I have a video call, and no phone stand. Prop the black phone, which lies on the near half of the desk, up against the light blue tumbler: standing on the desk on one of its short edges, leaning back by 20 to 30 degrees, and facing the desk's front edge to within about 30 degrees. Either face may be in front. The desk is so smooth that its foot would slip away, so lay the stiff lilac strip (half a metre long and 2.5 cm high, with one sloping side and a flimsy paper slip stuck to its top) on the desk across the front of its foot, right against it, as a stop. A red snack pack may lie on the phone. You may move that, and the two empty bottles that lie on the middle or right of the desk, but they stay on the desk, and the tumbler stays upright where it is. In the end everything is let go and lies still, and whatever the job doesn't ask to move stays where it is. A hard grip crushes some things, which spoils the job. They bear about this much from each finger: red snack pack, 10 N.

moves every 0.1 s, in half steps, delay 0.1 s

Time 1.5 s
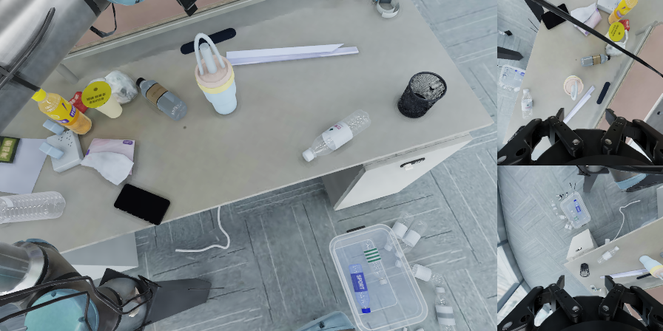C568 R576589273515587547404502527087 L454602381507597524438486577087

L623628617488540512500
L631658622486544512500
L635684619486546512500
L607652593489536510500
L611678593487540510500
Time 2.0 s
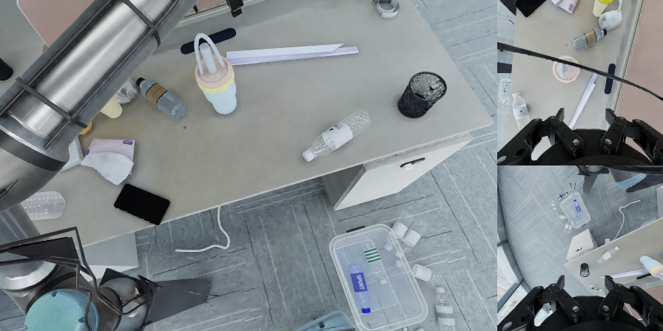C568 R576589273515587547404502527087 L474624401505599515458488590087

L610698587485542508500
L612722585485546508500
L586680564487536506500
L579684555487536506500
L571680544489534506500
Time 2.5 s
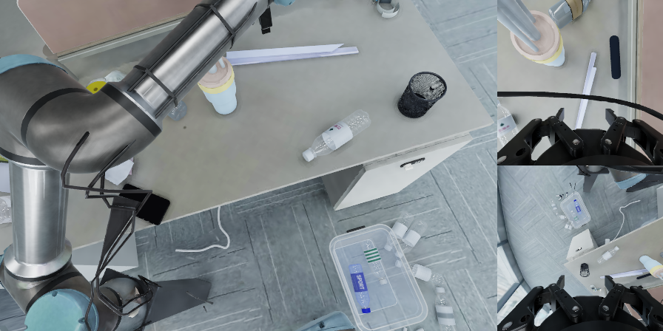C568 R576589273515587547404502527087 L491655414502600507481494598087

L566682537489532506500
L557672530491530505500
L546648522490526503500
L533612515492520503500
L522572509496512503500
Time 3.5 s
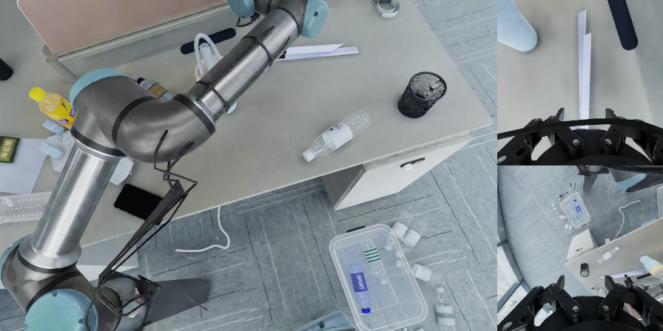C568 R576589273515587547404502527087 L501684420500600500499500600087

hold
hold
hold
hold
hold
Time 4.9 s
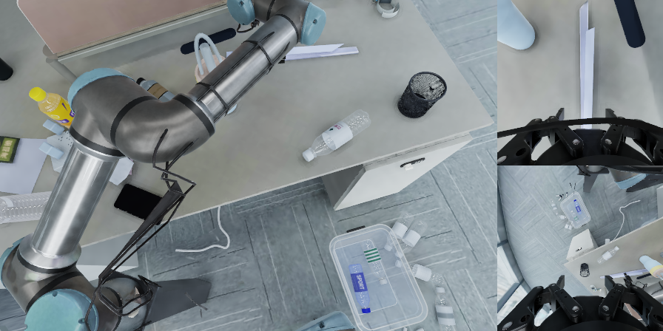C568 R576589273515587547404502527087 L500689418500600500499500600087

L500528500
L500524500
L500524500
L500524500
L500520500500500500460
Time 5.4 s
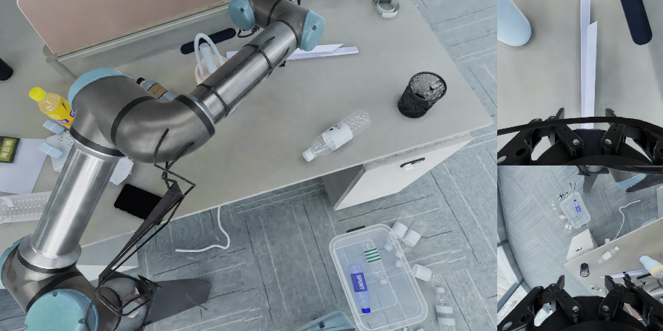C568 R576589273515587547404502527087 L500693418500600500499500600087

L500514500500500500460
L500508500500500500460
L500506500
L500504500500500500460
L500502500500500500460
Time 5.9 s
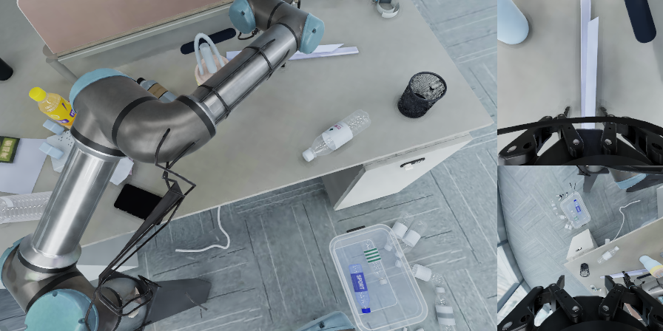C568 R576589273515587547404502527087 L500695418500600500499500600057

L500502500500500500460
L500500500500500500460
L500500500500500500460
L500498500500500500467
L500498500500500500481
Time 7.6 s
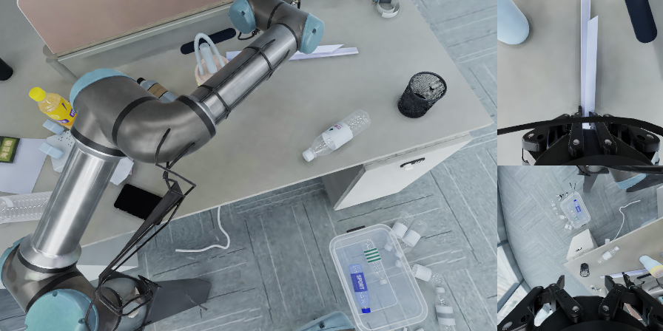C568 R576589273515587547404502527087 L500694418500600499499501600014

L500450502
L503458504
L503468504
L503476504
L500482502
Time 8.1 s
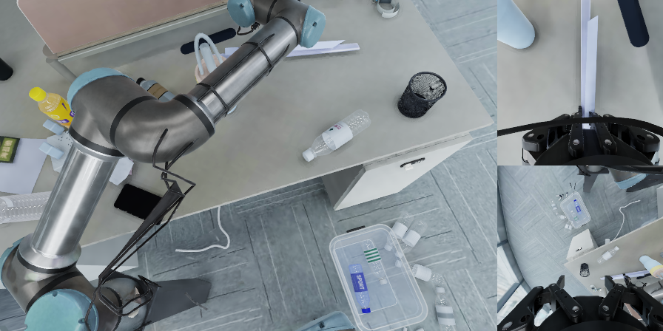C568 R576589273515587547404502527087 L500690418500600499499501600014

L500486502
L500488502
L500492502
L500496502
hold
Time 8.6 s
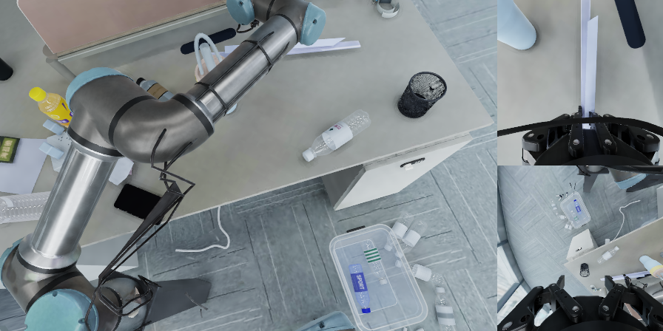C568 R576589273515587547404502527087 L500688418500600500499500600014

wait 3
L500504498
L500504498
L500504498
L500504498
hold
hold
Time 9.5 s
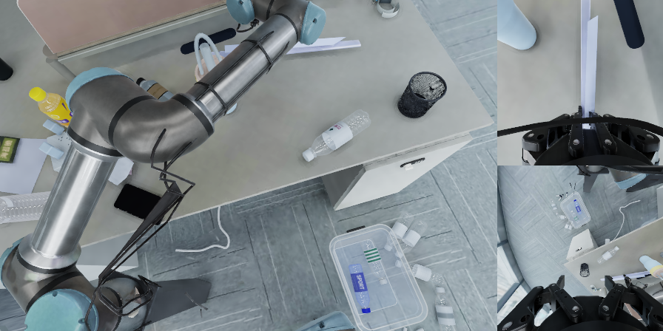C568 R576589273515587547404502527087 L500688418500600500499500600014

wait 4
L528490486501498496490
L599466445504494487490
L689432381508488473490
L675434387508490473490
L729410328507488463490
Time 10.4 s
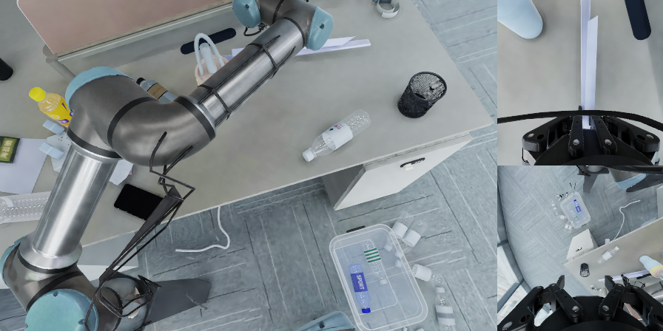C568 R576589273515587547404502527087 L510685412505600501497499600014

L673428361504490471490
L701410312501490464490
L650430352500492472490
L656422327497492468490
L630432343498494470490
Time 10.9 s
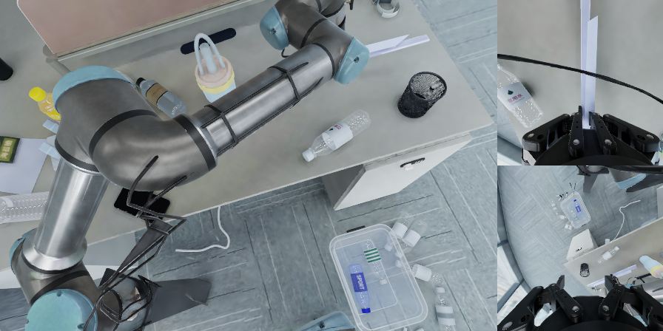C568 R576589273515587547404502527087 L539673389521598504491498600014

L594448381497494478490
L561464420498496484490
L532478455499498492490
L515488478
L507492491
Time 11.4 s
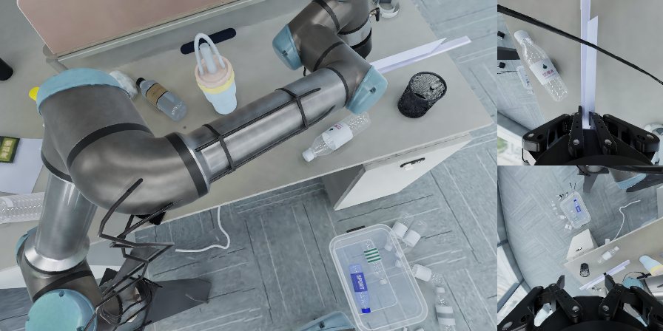C568 R576589273515587547404502527087 L552667373531595504488500599014

L503496495
hold
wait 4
L490504501
L462512500499498504490
L418524494498494510490
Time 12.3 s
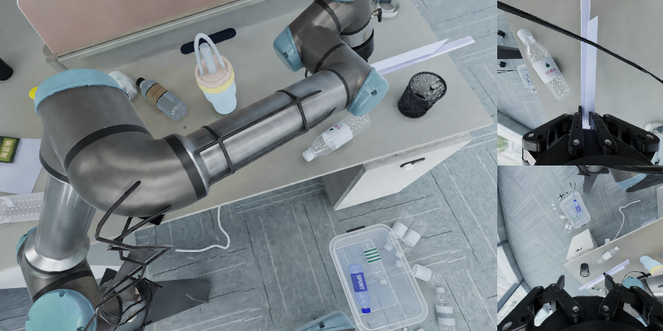C568 R576589273515587547404502527087 L553666372532595504488500599014

L367538487496492517490
L315552477497488523490
L270566461496486527490
L233574443495484531490
L284560451496488525490
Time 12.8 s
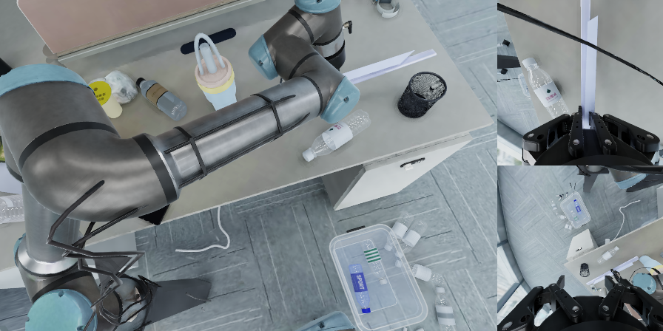C568 R576589273515587547404502527087 L532672369523597503483500599014

L268562437496488525490
L260564424496488525490
L309550437497490521490
L299552427495490521490
L305550424495490521490
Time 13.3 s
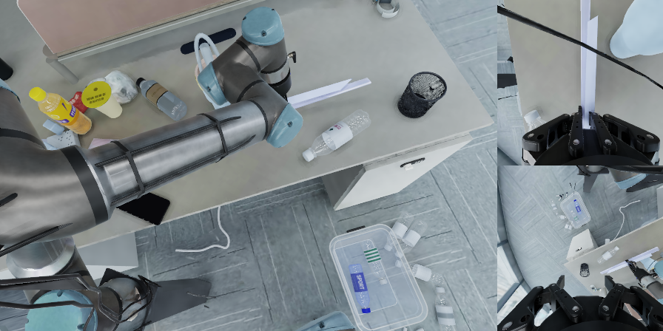C568 R576589273515587547404502527087 L498681360510599502477500597014

L315548422495490519490
L347540434496492517490
L394528453498494510490
L437516473499498506490
L466510487
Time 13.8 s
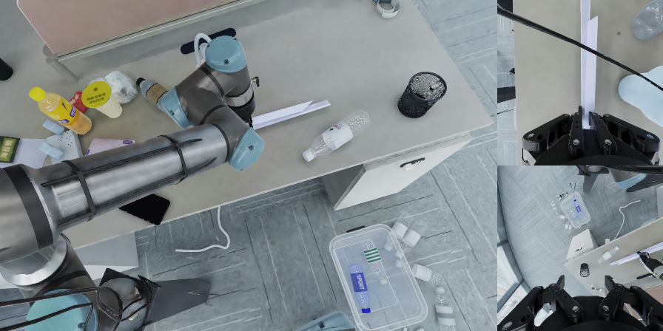C568 R576589273515587547404502527087 L474687350501600500473500596014

L483504494
L491502497
L496502499
hold
hold
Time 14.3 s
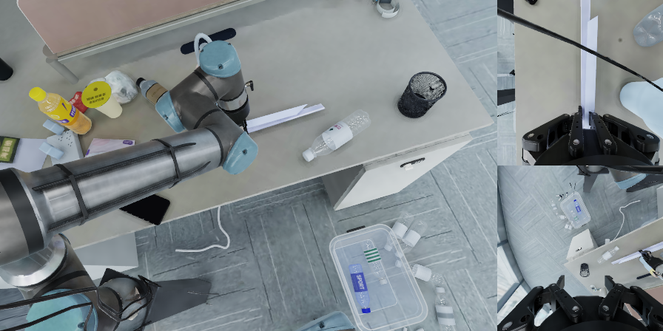C568 R576589273515587547404502527087 L471688348500600500473500596014

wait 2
L500508500
L500516498
L499526496
L497534494
L499534496
L499534496
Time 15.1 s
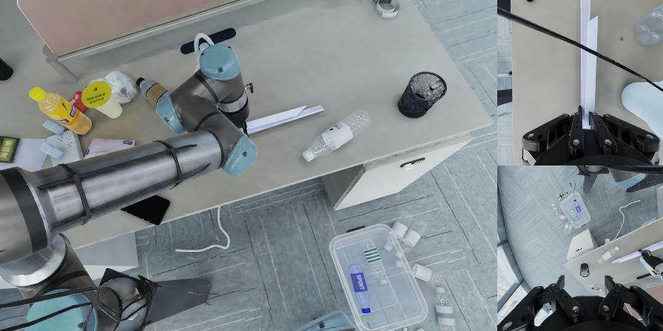C568 R576589273515587547404502527087 L470690348500600500473500596014

L500526498
L500518498
L500512498500500502523
L500508498500500502523
L500504498500500500523
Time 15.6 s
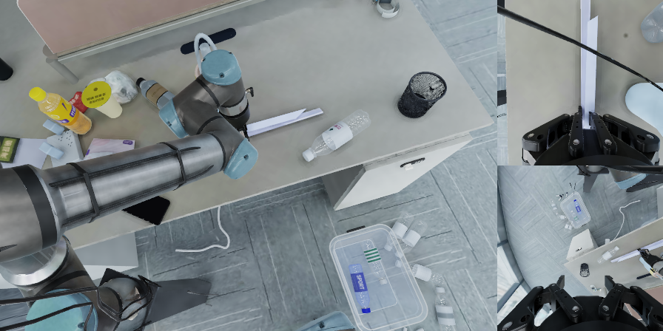C568 R576589273515587547404502527087 L470693348500600500473500596014

L502502498498500500523
L502500500498498500521
L502500500498498500505
L500498500
hold
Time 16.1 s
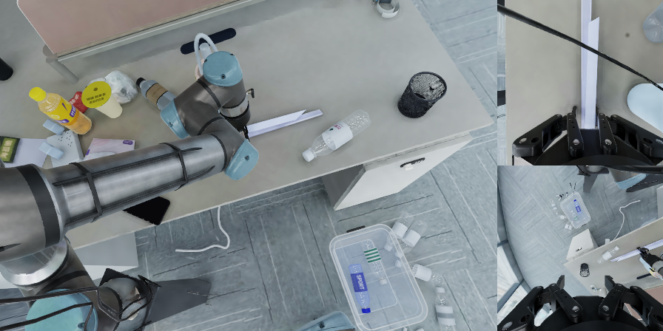C568 R576589273515587547404502527087 L470694348500600500473500596037

hold
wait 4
L502488500
L502478500
L500468500
L500462500
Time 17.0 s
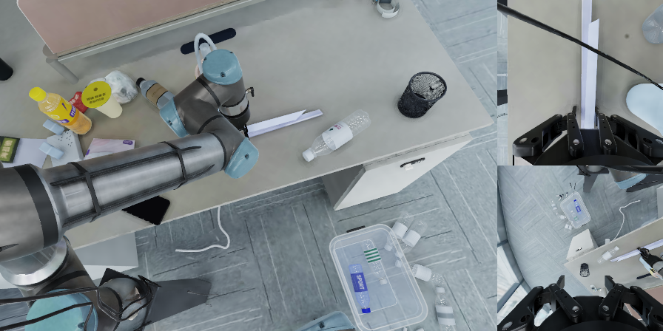C568 R576589273515587547404502527087 L470693348500600499472501596037

L502458500
L502456498
L503456493
L505456491
L510460484
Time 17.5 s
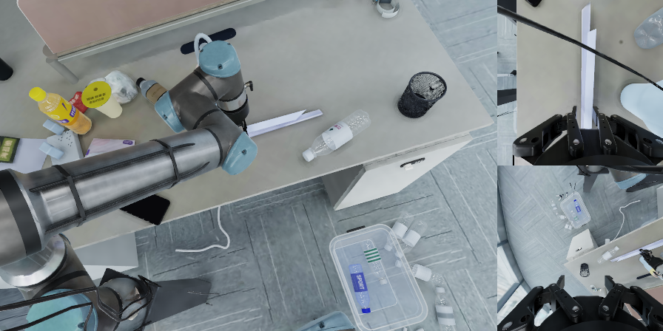C568 R576589273515587547404502527087 L470687348500600499472500596037

L511462480
L513464476
L514464474
L511474480
L508482485
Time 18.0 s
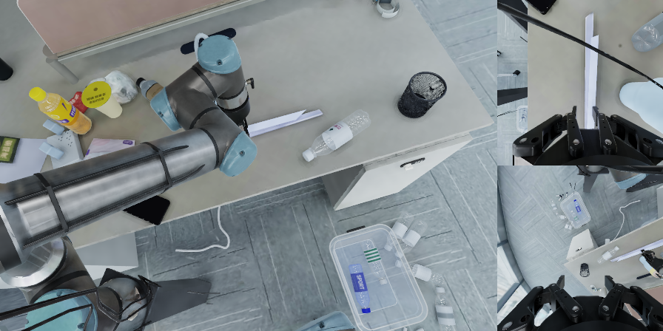C568 R576589273515587547404502527087 L472681345500600500472500596037

L505490491
L503496493
hold
hold
hold
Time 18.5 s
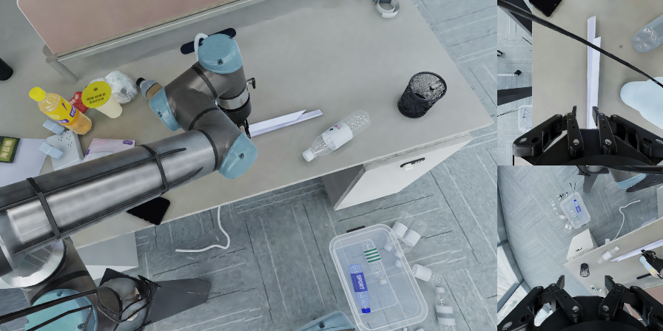C568 R576589273515587547404502527087 L473679343500600500472500596037

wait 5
L496500501
L488498500500494500500
L476498500500486498500
L461496498498474498500
L445496494497462496500
L430494490495450497500
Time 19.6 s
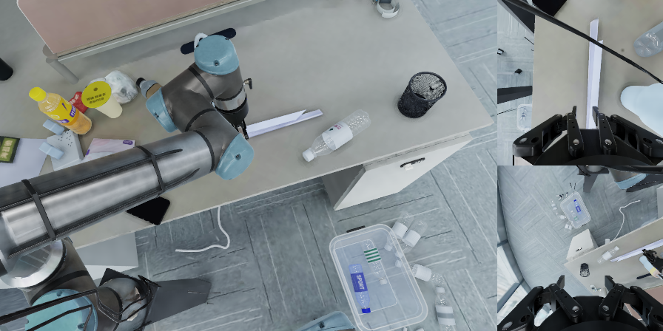C568 R576589273515587547404502527087 L470679343500600499467501595037

L413494487495438497500
L400494480493428497500
L389494476493418495500
L380496469491410495500
L373496462489404496500
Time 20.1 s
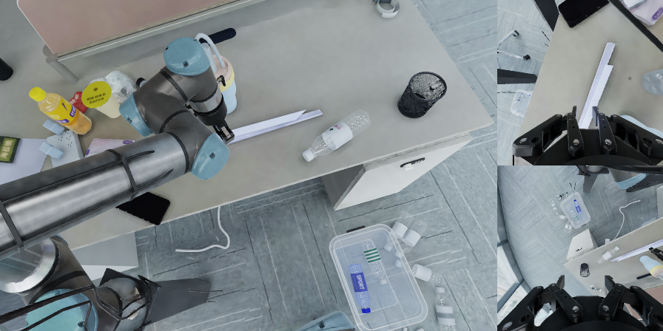C568 R576589273515587547404502527087 L457679341502600497439504579037

L366498455489398496500
L363500448487392496500
L362502440487388496500
L363504433485386496500
L366506427485384496500
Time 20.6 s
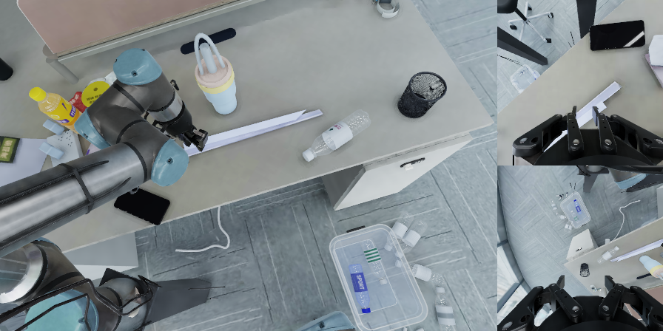C568 R576589273515587547404502527087 L437678334507600493407509536037

L371508422483384496500
L377510417483384496500
L382514414481386497500
L390516411482388499500
L398518412482392499500
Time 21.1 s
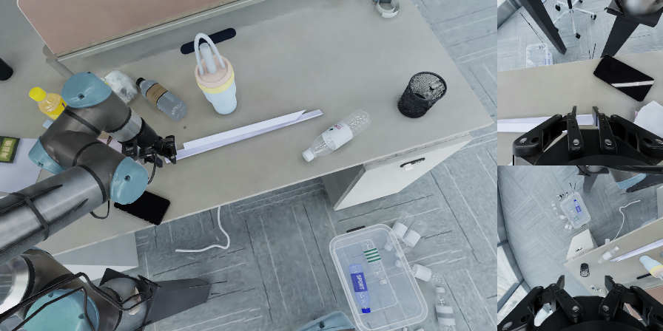C568 R576589273515587547404502527087 L417680322513599491403510476037

L406518413482396499500
L417518415482400499500
L425518418481406497500
L434518423483414496500
L445518429483424496500
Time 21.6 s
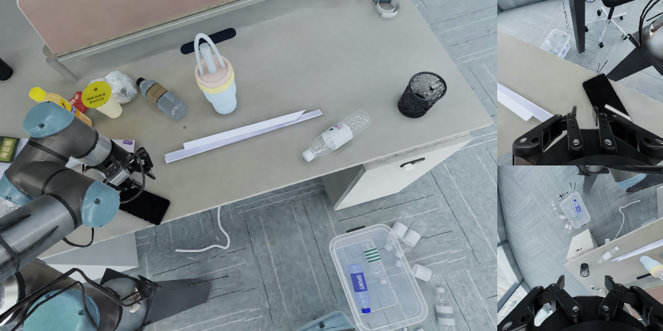C568 R576589273515587547404502527087 L402683308519598490433506426037

L454516438486434498500
L464514447488444498500
L471510458490456499500
L479508471494468499500
L487504482496480499500
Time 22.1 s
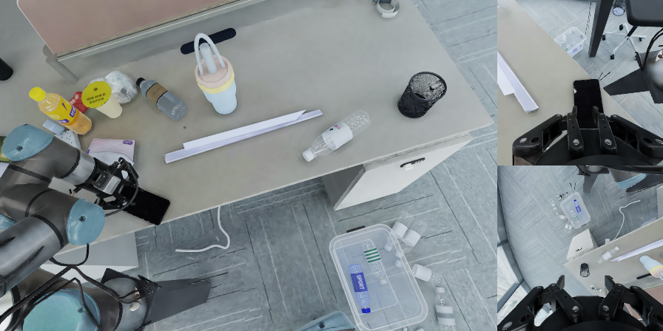C568 R576589273515587547404502527087 L396685300523597490457501410037

L492502489498488498500
L497500494500494500500
hold
hold
hold
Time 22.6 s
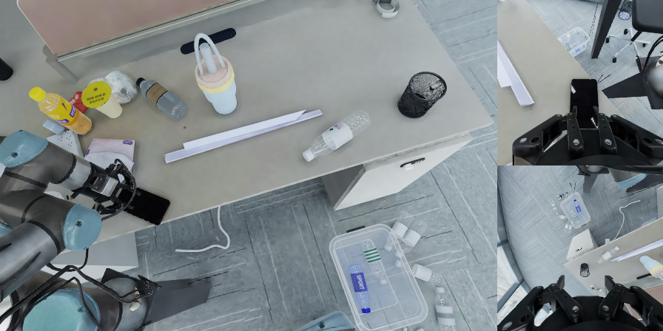C568 R576589273515587547404502527087 L395685298524597490463500407037

hold
hold
hold
L502508500500500500540
L502514498500500500540
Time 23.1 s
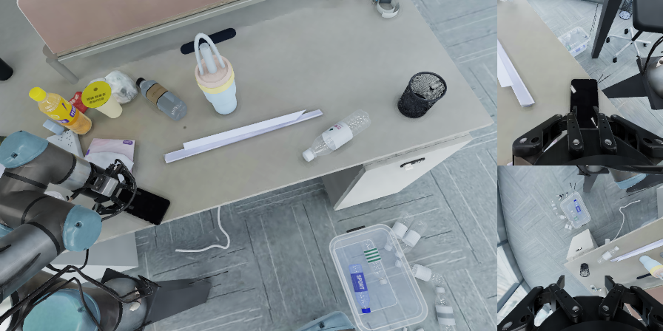C568 R576589273515587547404502527087 L395685298524597491463500407037

L501522496500498500540
L501528496498498500540
L501534496498498500540
L501538496498500500528
L500540498500500498514
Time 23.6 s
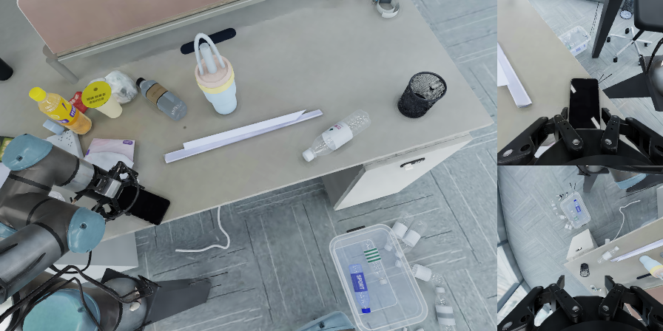C568 R576589273515587547404502527087 L395688298524597491464500407076

L500542498500500498510
L500540498500500498507
L500536498
L500526498
L500518498
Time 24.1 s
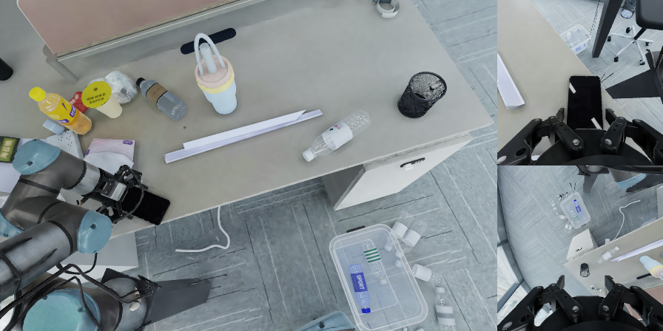C568 R576589273515587547404502527087 L395694298524597491464500407087

L500510500500500500460
L500506500500500500460
L500502500500500500460
hold
L500500498500500500460
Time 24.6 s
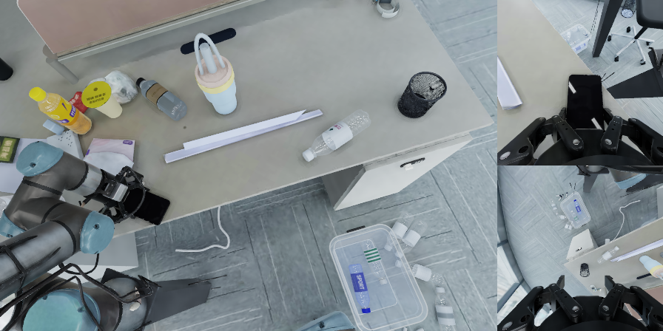C568 R576589273515587547404502527087 L395696298524597491464500407079

L500500498500500500460
L500500498500500500460
L500500498500500500460
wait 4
L500492498
L500482498
L502472500501502504490
